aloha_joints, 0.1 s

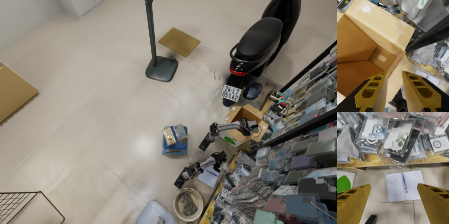R joints 64 97 67 -38 31 58, 243 68 124, 62 6 -79, 1 -100 -7, 93. L joints 41 82 99 -78 5 8, 249 429 305, 41 25 -88, 52 -85 1, 28. Camera -58 -395 1801, -25 34 -91, 80 60 0
[0.717, 1.439, 1.726, -1.359, 0.085, 0.141, 0.29, 1.112, 1.685, 1.173, -0.662, 0.550, 1.010, 0.99]

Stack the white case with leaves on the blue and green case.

[0.717, 1.439, 1.726, -1.359, 0.085, 0.141, 0.30, 1.070, 1.941, 1.445, -0.844, 0.700, 1.178, 0.99]
